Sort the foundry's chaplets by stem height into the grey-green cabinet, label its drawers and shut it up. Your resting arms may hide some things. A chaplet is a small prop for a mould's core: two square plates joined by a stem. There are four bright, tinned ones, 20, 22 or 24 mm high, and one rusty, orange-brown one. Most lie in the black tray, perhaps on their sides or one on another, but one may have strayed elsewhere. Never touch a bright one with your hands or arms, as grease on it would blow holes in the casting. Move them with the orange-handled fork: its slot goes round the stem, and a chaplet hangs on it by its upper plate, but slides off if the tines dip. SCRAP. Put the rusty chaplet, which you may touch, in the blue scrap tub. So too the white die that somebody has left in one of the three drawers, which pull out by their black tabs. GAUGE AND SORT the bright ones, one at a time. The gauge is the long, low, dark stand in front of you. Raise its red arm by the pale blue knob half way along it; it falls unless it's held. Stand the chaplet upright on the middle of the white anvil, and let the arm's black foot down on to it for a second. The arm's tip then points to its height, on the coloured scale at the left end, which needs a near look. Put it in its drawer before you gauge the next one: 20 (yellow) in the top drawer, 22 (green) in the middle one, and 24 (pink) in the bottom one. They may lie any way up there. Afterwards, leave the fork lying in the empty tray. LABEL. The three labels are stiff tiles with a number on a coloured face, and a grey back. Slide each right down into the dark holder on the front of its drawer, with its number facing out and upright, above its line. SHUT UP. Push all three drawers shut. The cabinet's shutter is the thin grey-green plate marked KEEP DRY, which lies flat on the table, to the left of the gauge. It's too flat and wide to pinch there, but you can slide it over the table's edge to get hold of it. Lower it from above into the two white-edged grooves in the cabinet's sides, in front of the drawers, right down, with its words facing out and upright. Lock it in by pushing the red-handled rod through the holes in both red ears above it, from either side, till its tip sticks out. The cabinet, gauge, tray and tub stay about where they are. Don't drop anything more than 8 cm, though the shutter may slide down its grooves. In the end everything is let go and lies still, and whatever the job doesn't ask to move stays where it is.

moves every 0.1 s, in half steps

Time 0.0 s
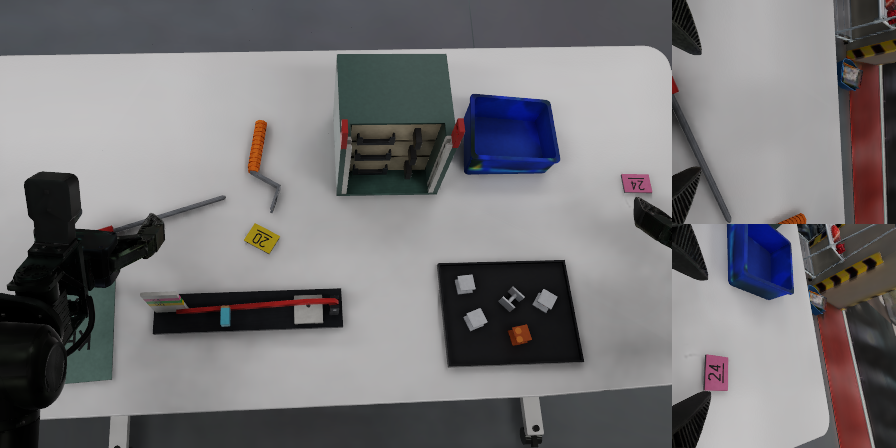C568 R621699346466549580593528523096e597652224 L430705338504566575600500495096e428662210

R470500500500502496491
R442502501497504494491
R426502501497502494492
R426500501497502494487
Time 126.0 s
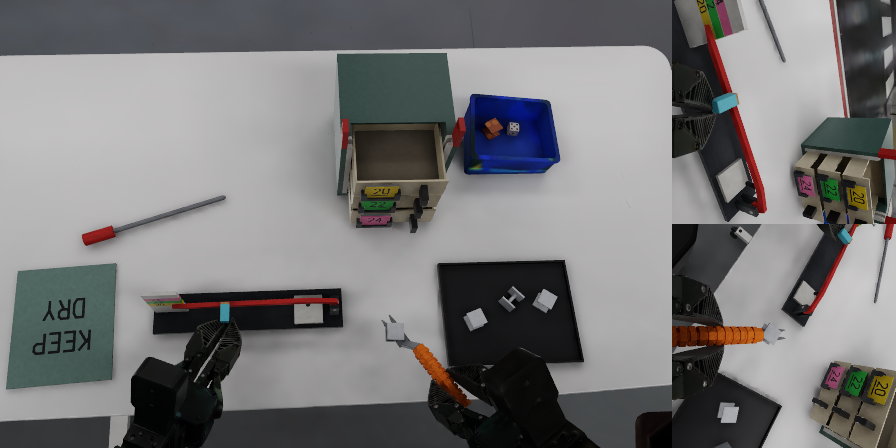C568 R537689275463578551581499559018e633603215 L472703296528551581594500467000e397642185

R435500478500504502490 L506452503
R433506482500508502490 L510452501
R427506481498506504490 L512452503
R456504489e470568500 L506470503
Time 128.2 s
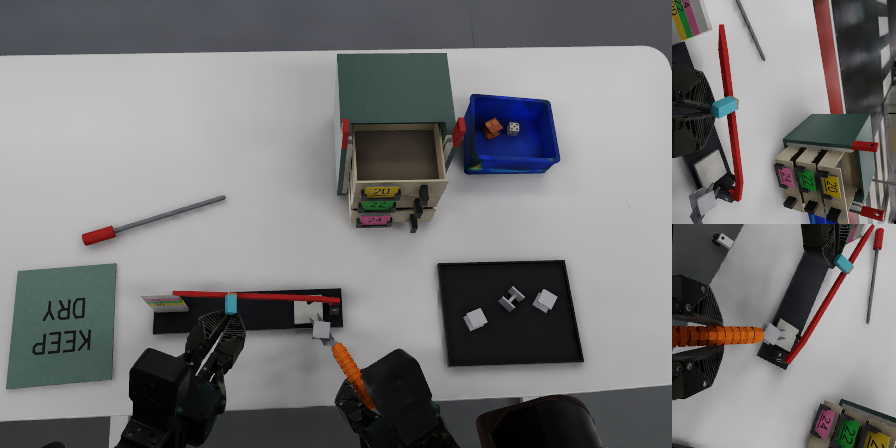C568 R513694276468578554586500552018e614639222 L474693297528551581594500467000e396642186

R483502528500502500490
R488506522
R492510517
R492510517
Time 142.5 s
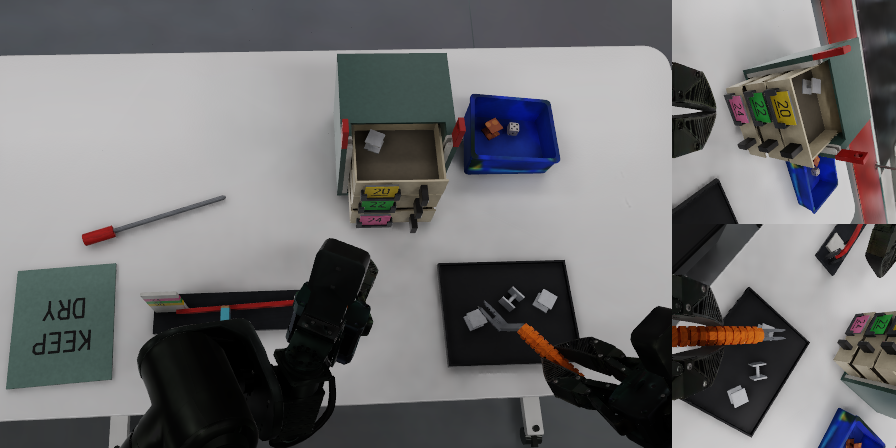C568 R574689281461580544575500567018e635576202 L516687316529561574593500464000e439663217

R554552459496484498490 L554478550496502502500
R537536473498490498490 L536484532
R518518486 L532484534e519482554
R503504496 L537486544496500502500e520476568
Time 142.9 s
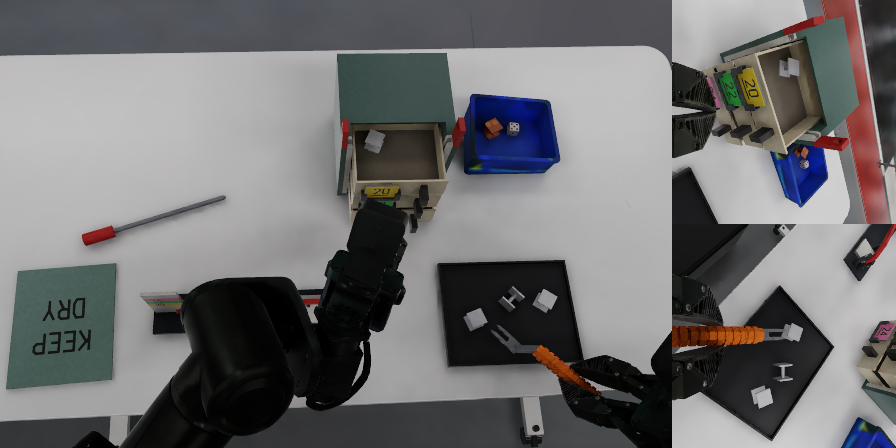C568 R579694277459581541571500571018e634575202 L523685322529563572593499463000e446661227

R502502496 L549480553
R502502496 L535482554
L516492552498502502500
L501498558e487466562
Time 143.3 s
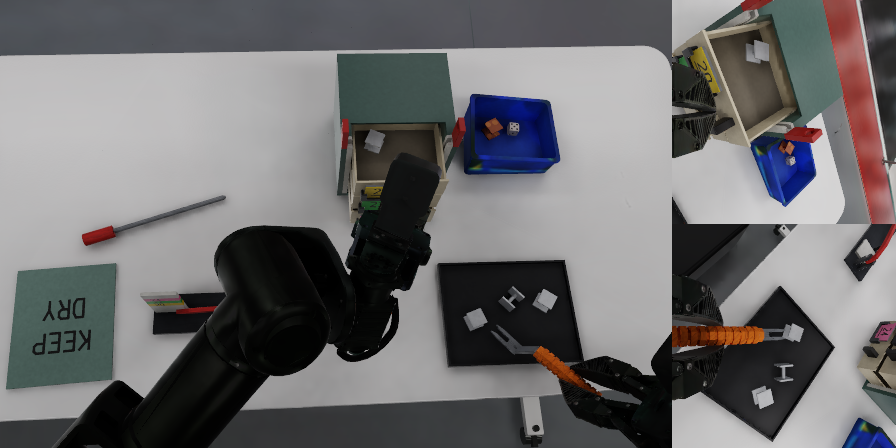C568 R579694277459581541571500571018e634575202 L531682334529565570592500462000e452655240

L495496563e477462561
L488500564
L491500556
L490500537
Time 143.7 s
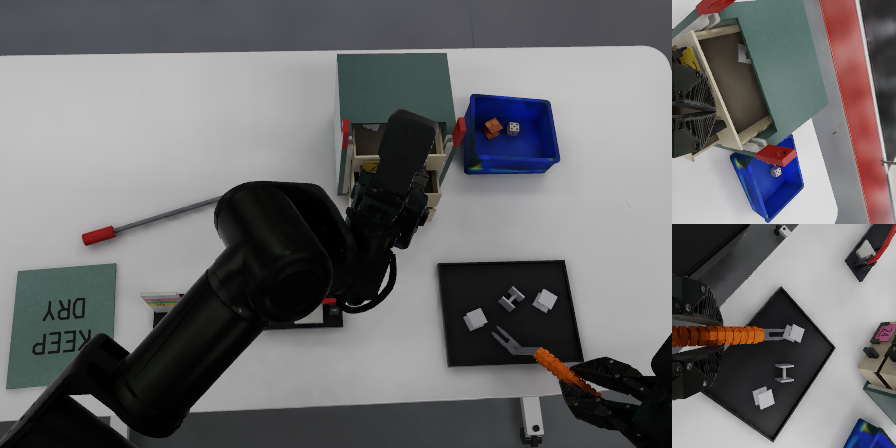C568 R580694277459581541570500571018e634575202 L531681345529565570592500462000e450649250

L494500531e480474533
L494500531e476470535
L490502531
L493502523
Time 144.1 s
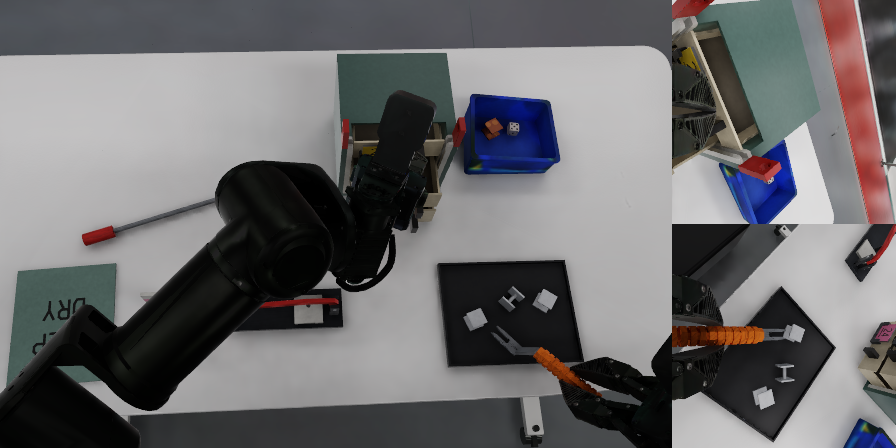C568 R580694277459581541570500571018e634575202 L530681350529565570592500462000e448645255

L492502519
L493500513e482480518
L493500513e478478521
L490502517
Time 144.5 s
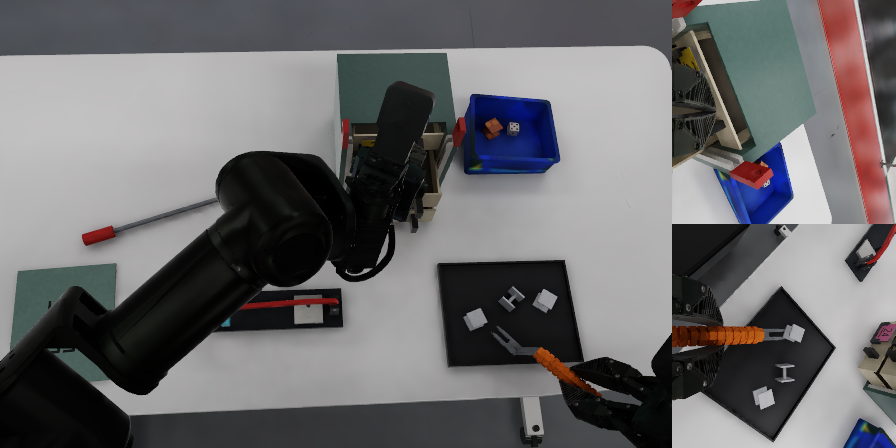C568 R580694277459581541570500571018e634575202 L530681352529565570592500462000e446642258

L492502517
L494502515
L495502509e489488511
L497502504e489490509
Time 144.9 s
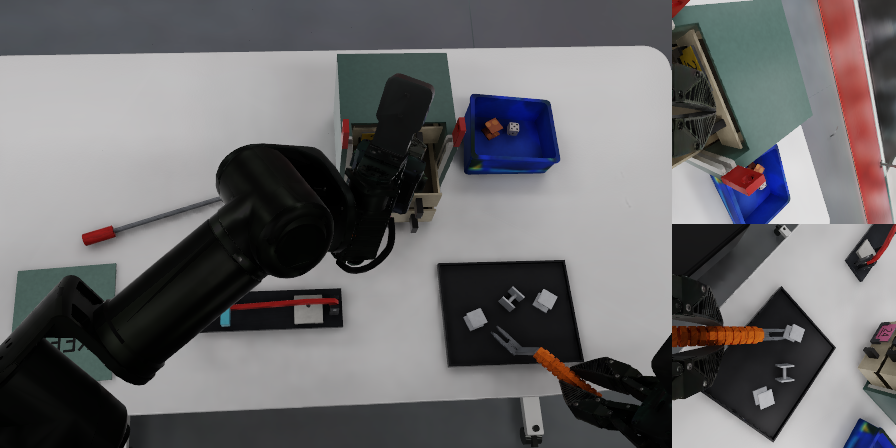C568 R580694277459581541570500571018e634575202 L530681355529565571592500462000e446640260

L492502503
L494502501
L494502501
L494502501
L496502500
L496502500
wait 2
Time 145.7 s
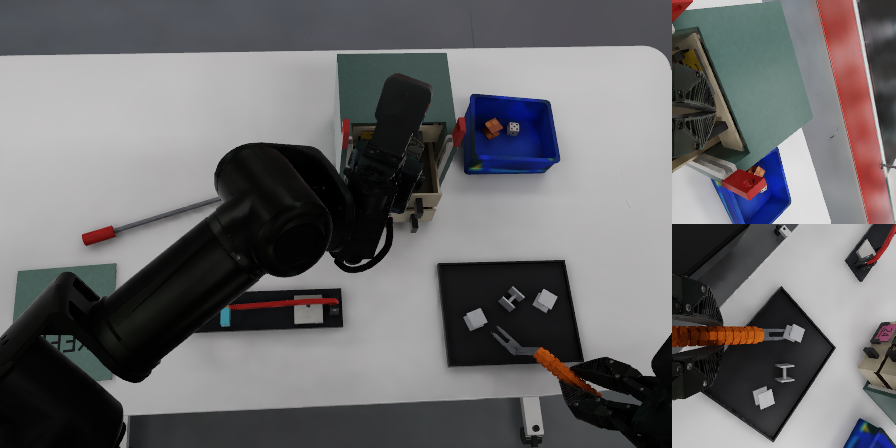C568 R580694277459581541570500571018e634575202 L530681355529565571593500462000e445639260

hold
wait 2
R498518502 L499500506
R494536503 L498500514
R490530503 L501488490
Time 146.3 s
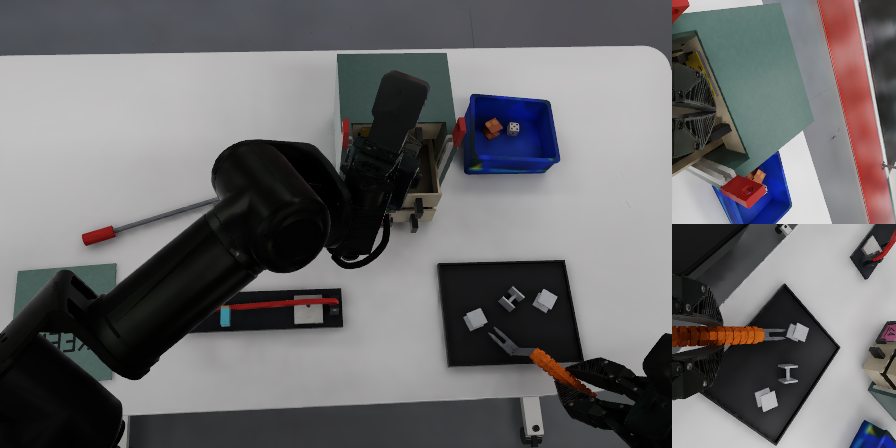C568 R579698277459581541570500571018e635578203 L529682355528565571593501462000e444639260

R489516505 L505476459
R488506514 L497476438504500498500e460514483
R482500518 L482480434506500499500e445516476
R482496520 L481488442506504501500
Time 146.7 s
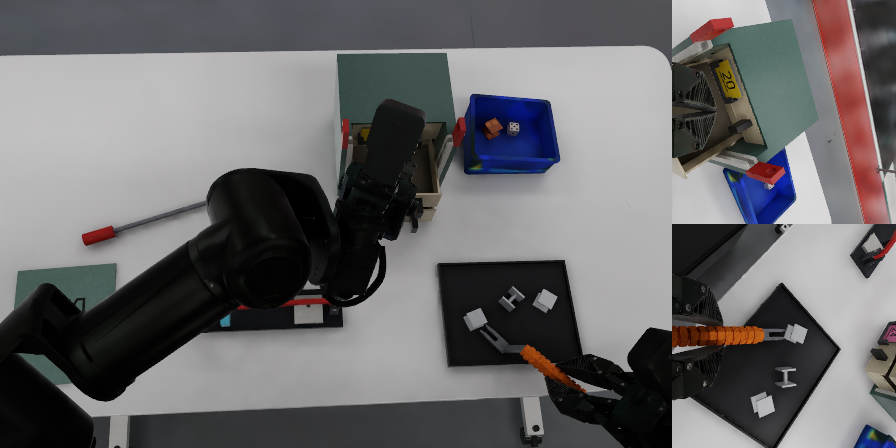C568 R577700279459582541571500571018e635581205 L526677345527563573593502463000e437642257

R482496518 L479498444508504499500
R480498519 L463512444510502501500
R480498519 L458522439510502501500
R484496514 L475514457
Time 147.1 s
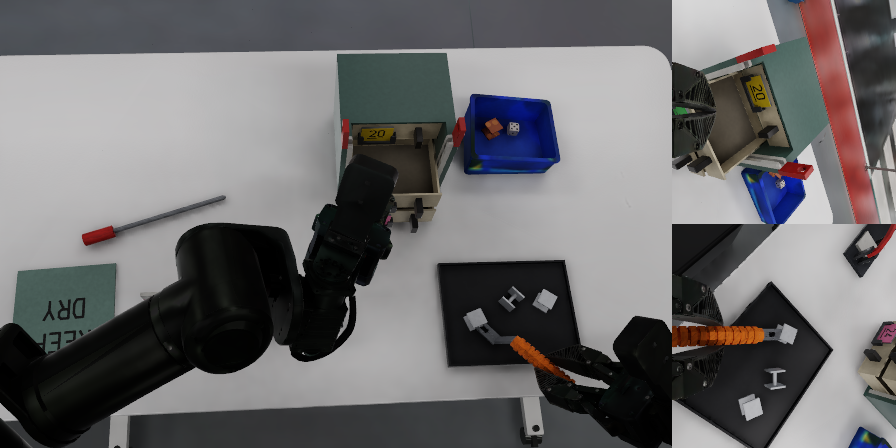C568 R574700282459582541571500571018e636584207 L519679334528558577593505463000e426646248

R486496514 L475514457504502500500
R484496516 L466512454510502501500
R480496519 L459522441510502503500
R486496516 L476516454
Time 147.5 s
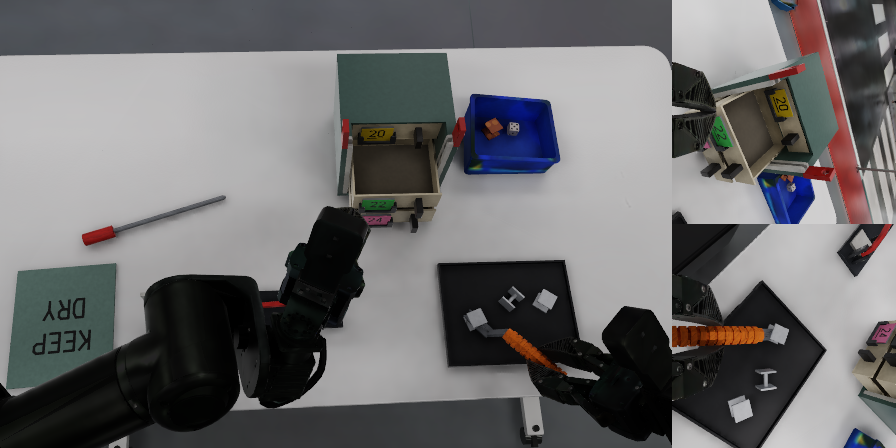C568 R572700284459582541570500571018e636586208 L511682326527553580592509463000e417648240

R493488507504500503490 L477514456506502499500
R500478500507500507490 L466512452510502499500
R505478493507500507490 L460526436508504501500
R503486494505500505490 L474516455
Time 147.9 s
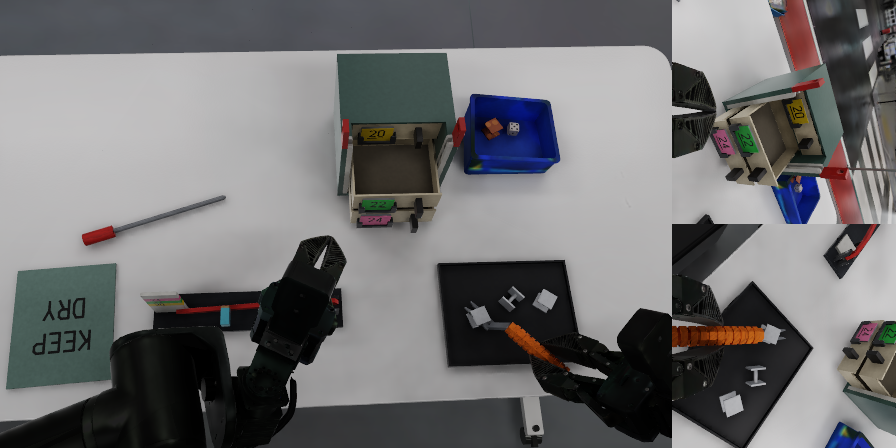C568 R572696285455578545571500571018e635583206 L504684317528548583592512462000e407647231

R501480494 L474516455504502502500
R503468494502500502490 L466512452510500501500
R503458496504500503490 L460524438508502501500
R502470498 L476520453
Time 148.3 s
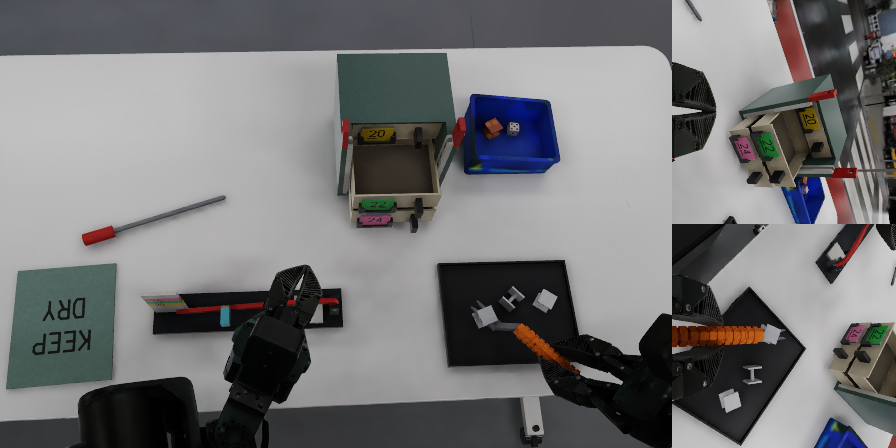C568 R573691283454576546571500571018e635578204 L497687308528543586592515463000e400644222

R500490500 L472518455504502500500e472490455
R496496502 L466514452508502499500e467484446
R496496502 L455526441506500501500
R496498500 L473518459
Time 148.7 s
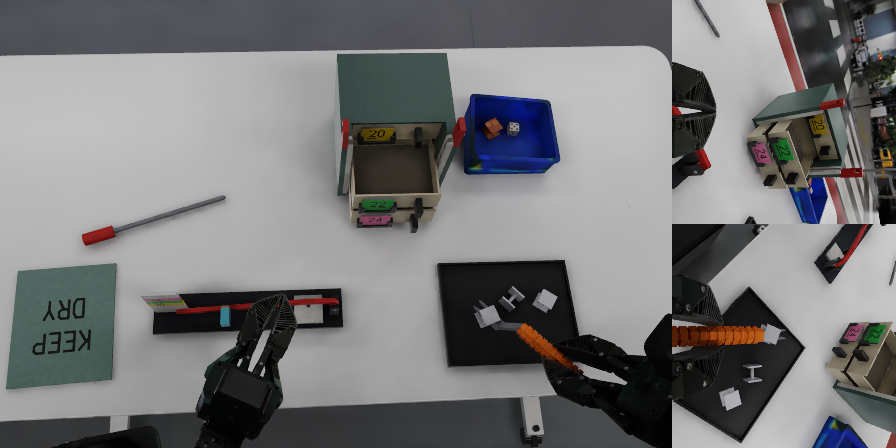C568 R573690283454576546571500571018e635577203 L489690299528538588592517464000e393641213

R496498500 L473524461500502500500
R496498502 L461522460504500498500
L459530461
L460540469492498497500
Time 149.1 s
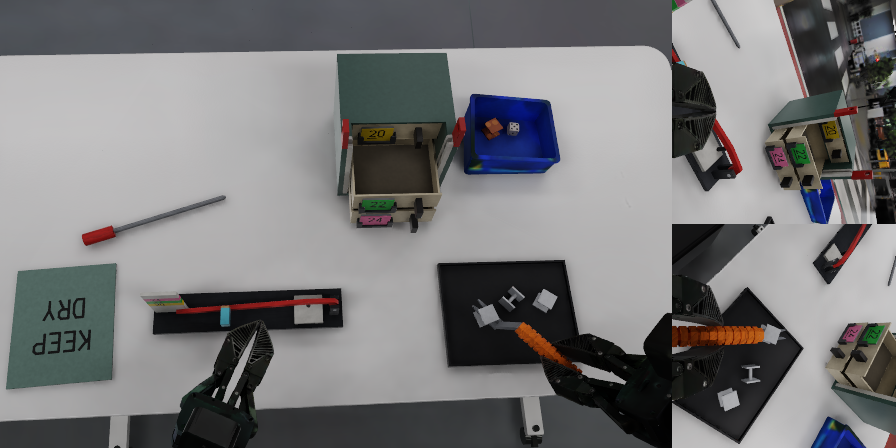C568 R573690284454576546570500571018e635578203 L482694292528537589592516464000e389637208

L457540479489496493500
L456538483489496493500
L473522491491498495500
L478520499492498497500
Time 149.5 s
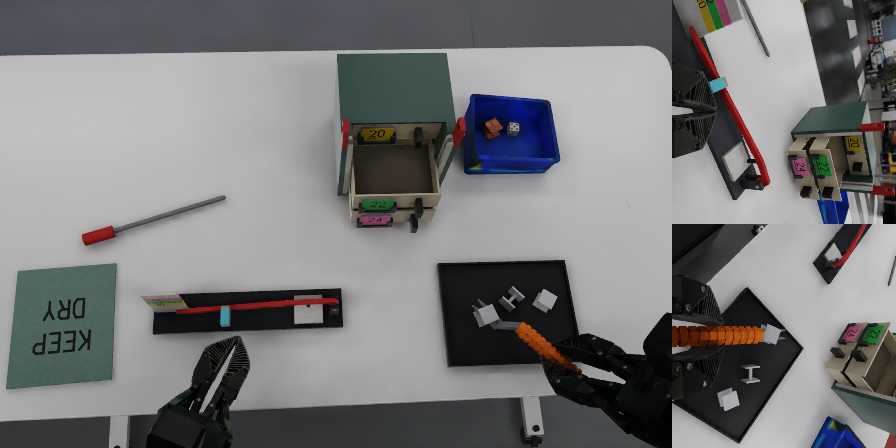C568 R573690284454576546571500571018e635578203 L475701289528542586593510465000e386633206

L480518504491496495500
L478520505491496495500
L484514504491498495500
L486512504494498497500
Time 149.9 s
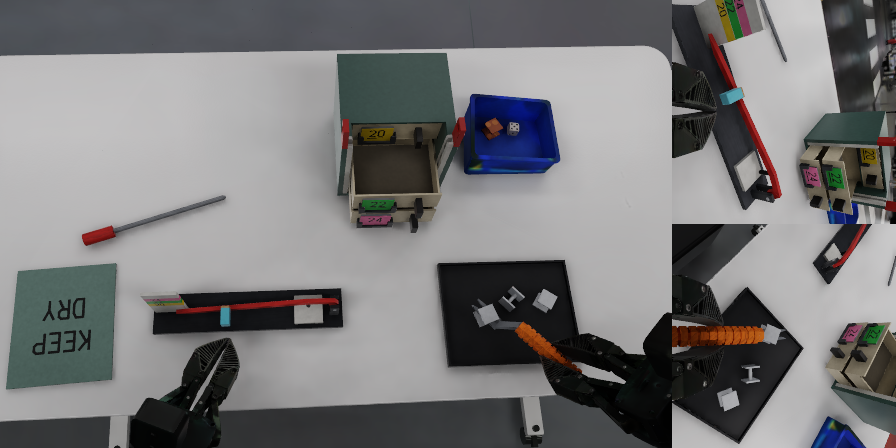C568 R573690284454576546571500571018e635578203 L471705289528547584594504466000e385631206

L491508505496498497500
L491508505496498497500
L489508505496498497500
L489508505496498497500
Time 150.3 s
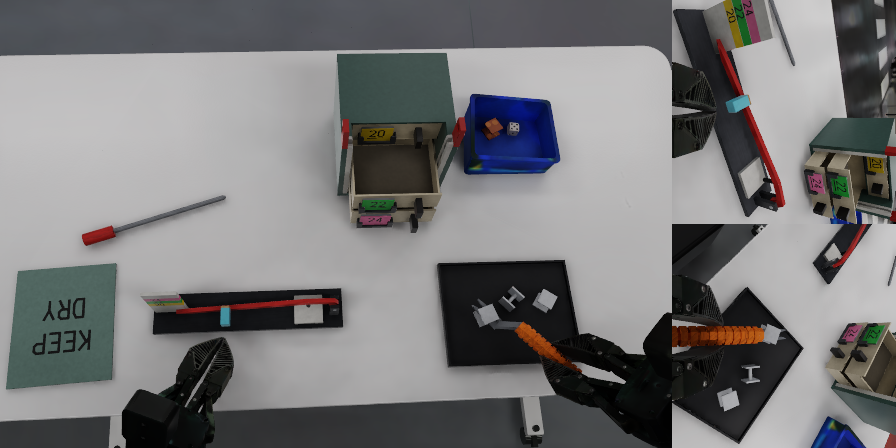C568 R573690284454576546571500571018e635578203 L469707290528550582595501468000e384630206

L494504503
hold
hold
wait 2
R474498485500504500490 L505506511
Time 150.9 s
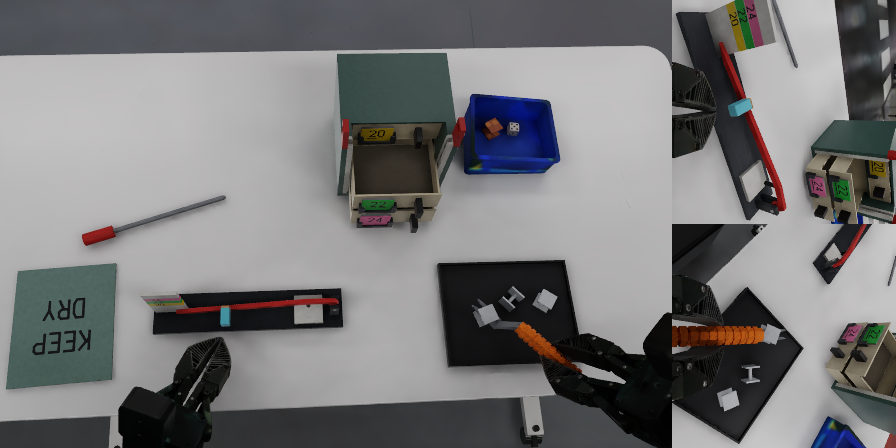C568 R572689284454576547571499570018e635578203 L469707290528550582595500468000e384630206

R448496470500506500490 L509512521
R435496459496506500490 L511514527
R437498459496506500490 L509510525
R431494462498506500490 L509508521
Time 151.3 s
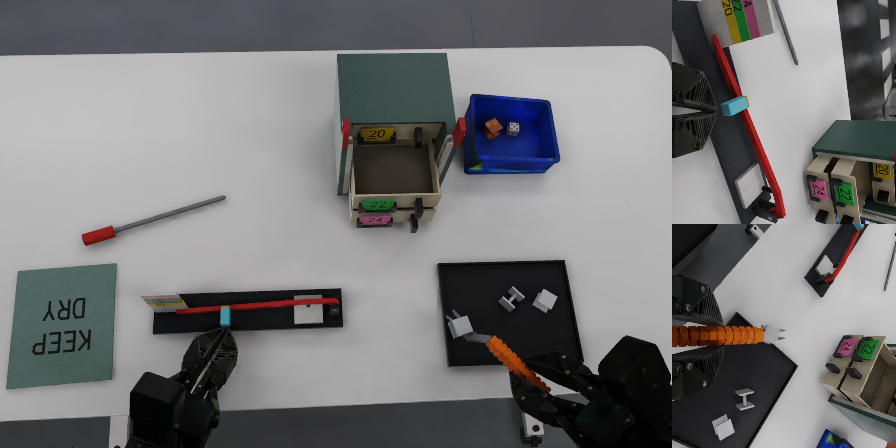C568 R561688278458577549575499566018e635580204 L470710294528550582595500468000e386633207

R435496461496506500490 L506506519
R431498466496504502490 L505496511
R430502472498506500490 L503486506
R435502476 L502484502
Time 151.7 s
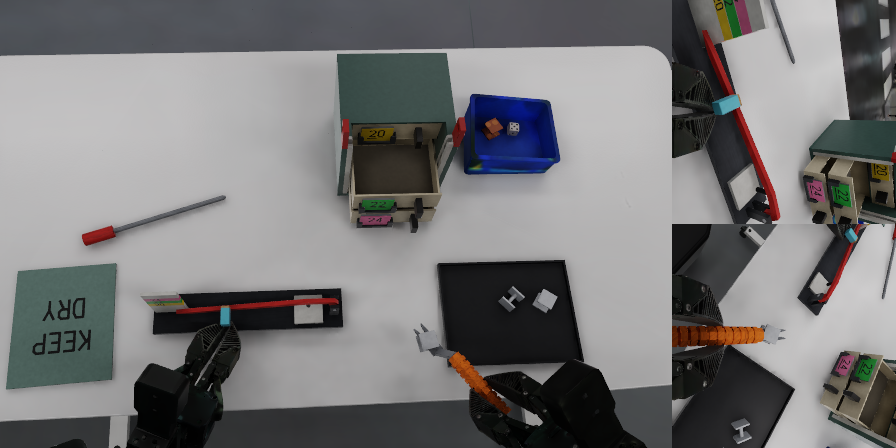C568 R548688272461577550578499562018e635587209 L471709296528550582595500468000e387634208

R431502480498504502490 L502468504
R430506488498508500490 L506452501
R428506488496506502490 L509446505
R428508501498504502490 L513448505
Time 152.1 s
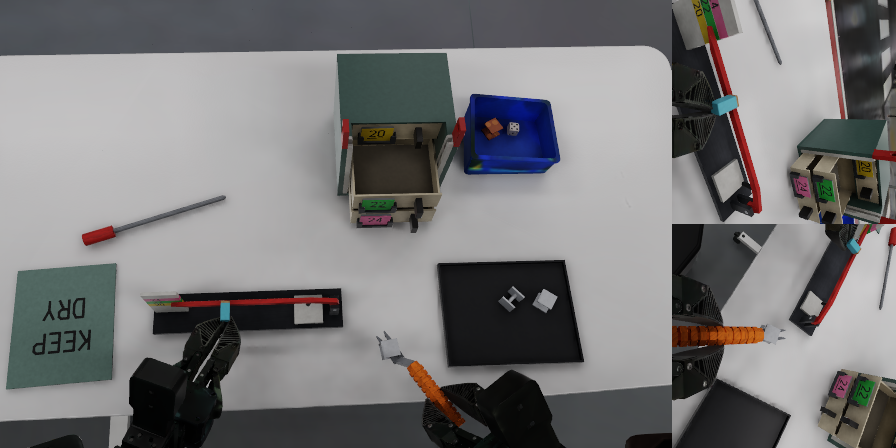C568 R535689270464578551582500558018e633602218 L472701296527550582595500468000e385631209

R429510511500506502490 L515448504
R433510512500506502490 L517450504
R461508507 L510468503
R468508506500502500490 L504486502
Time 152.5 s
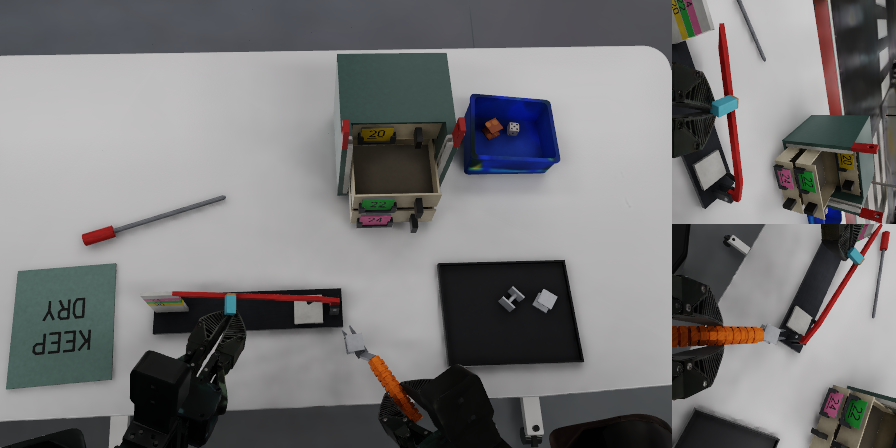C568 R524691272466578552584500555018e627616226 L475694297528550582595500468000e384629210

R471510508
R466508506498502500490
R477508507e477538509
R481504506500502500490e480532502
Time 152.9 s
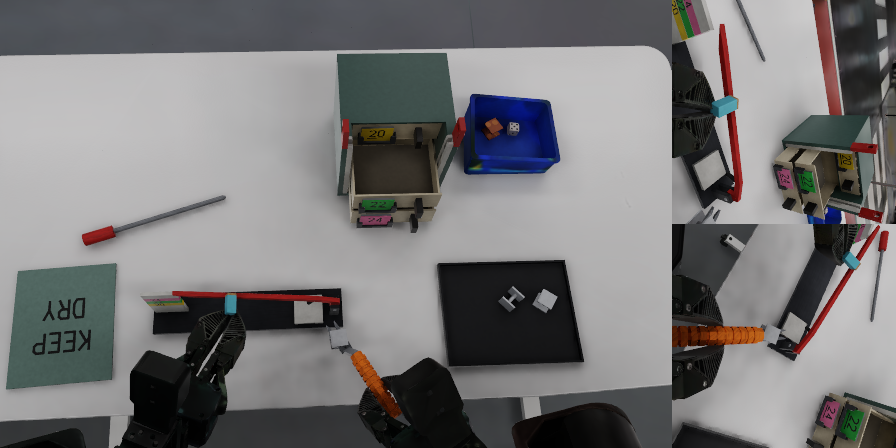C568 R519692273467578553584500553018e623623230 L474694297528550582595500468000e383629210

R484506504
R486506502498502500490
R488506501
R486506504500502500490
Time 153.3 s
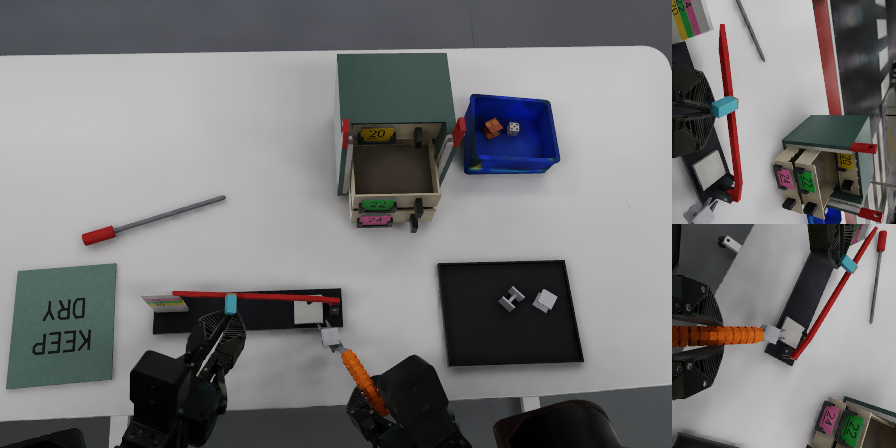C568 R516693274467579552585500552018e620627231 L474693297528550582595500468000e383629210

R488506503
R494504501
hold
R502504500
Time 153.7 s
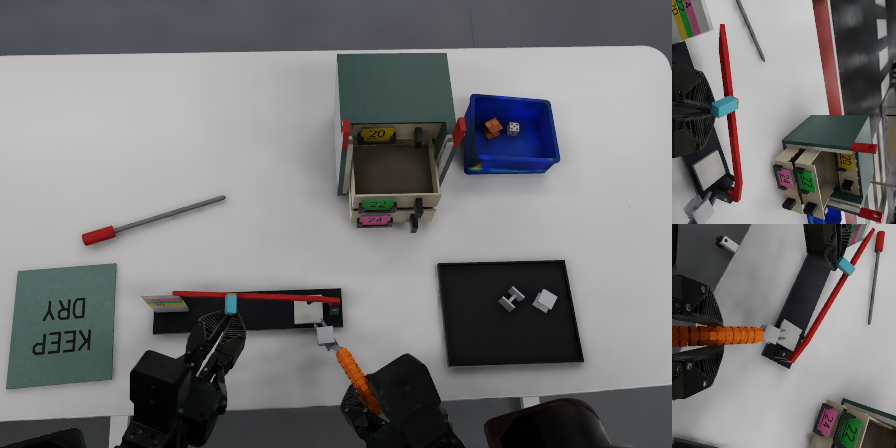C568 R515693274468579553585500552018e618629232 L474693297528550582595500468000e383629210

R502504500
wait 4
R493502509
R484504520
R481500530502502500490
R482500532
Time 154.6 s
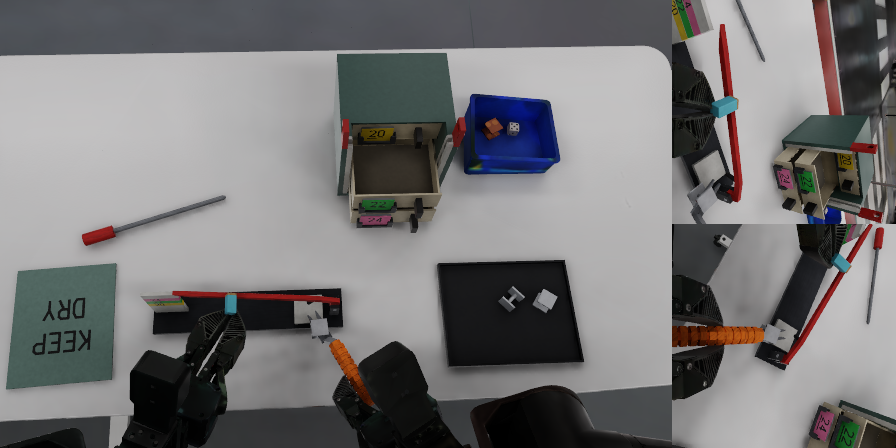C568 R512694277468579553586500552018e616631234 L474693297528550582595500468000e383629210

R487506524
R492512517
R494510517
R492506519
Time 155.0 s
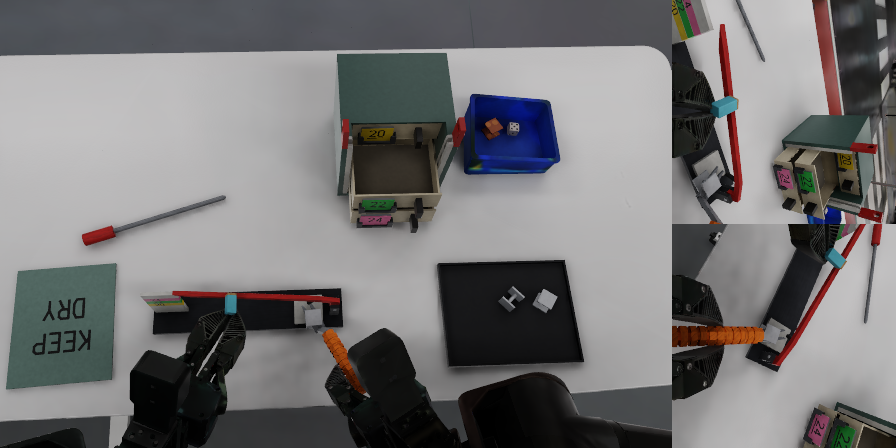C568 R510696281468579553586500551018e613633236 L474693297528550582595500468000e383629210

R491502523
R491500525
R494508517
R499516506
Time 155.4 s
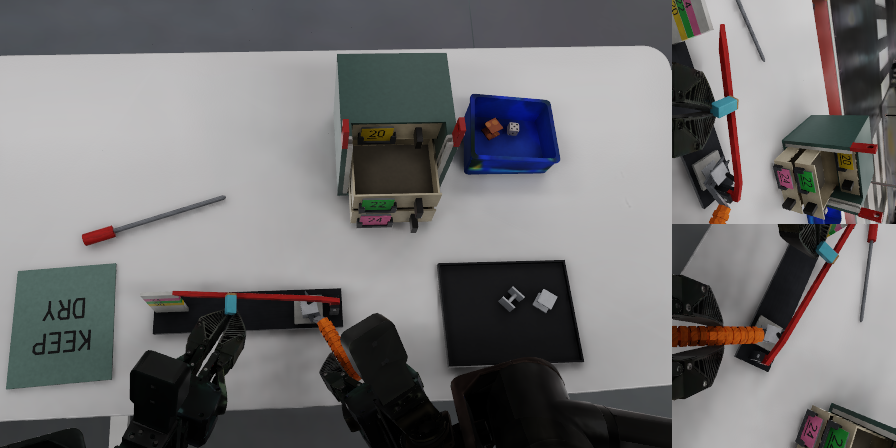C568 R509698285468578554586500551018e612633238 L474693297528550582595500468000e383629210

R509512489
R515504474
R516500468
R516500468
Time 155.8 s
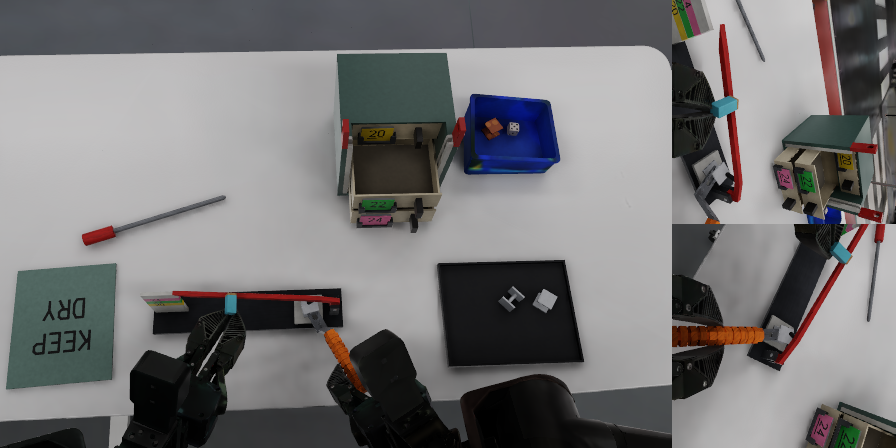C568 R511699281468578554586500551018e614632235 L474693297528550582595500468000e383629210

R518500468 L496514500
R518500468 L490526499
R512500478 L490536497
R503500492 L491538495498502500500
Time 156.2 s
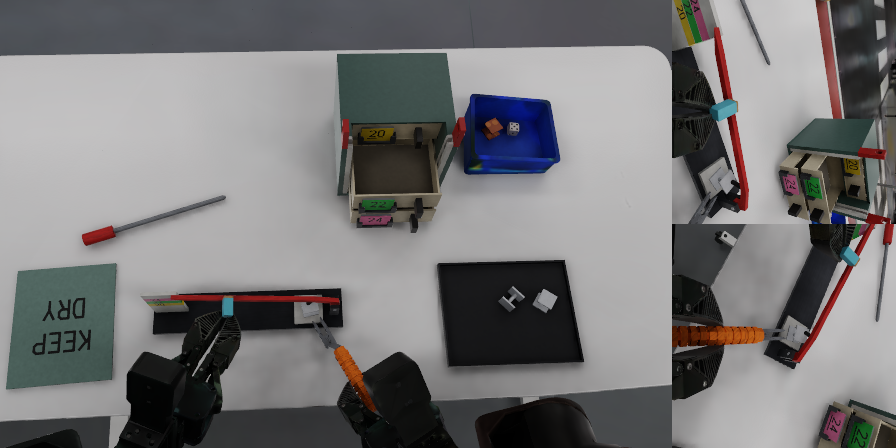C568 R514699276469579553586499551018e617631232 L473697297527550582595501468000e384629209

L495538495
L496534497
L501524494
L502520496
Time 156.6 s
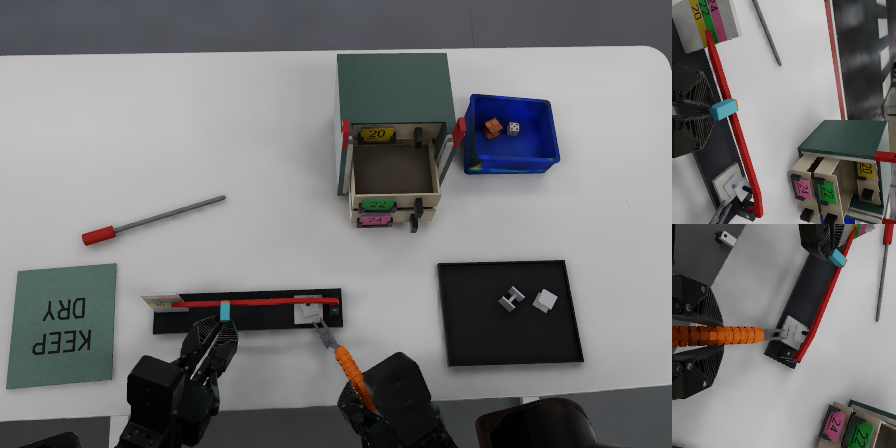C568 R514699276469579553586499551018e617631232 L471703297528550582595501467000e385631209

L502520496
L502520496
L502518496
L503516496
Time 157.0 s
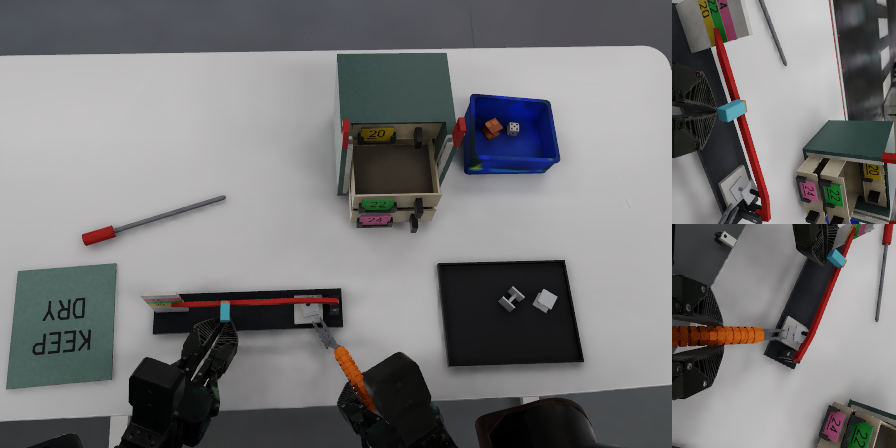C568 R514699276468578553586500551018e617631232 L471706297528550582595501467000e386632209

L503518496
L503518496
L503512496
L503506496
